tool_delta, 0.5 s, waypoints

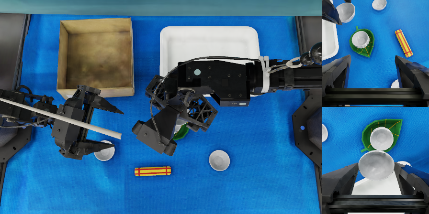R 44 646 176, 0 100 -1, -84 1 54, 55. L -105 626 134, 81 58 -8, -25 22 -94, 69. Camera 798, 0 96 28, 100 0 0

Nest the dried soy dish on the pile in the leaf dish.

R496495519500500546459 L466534497480462521501
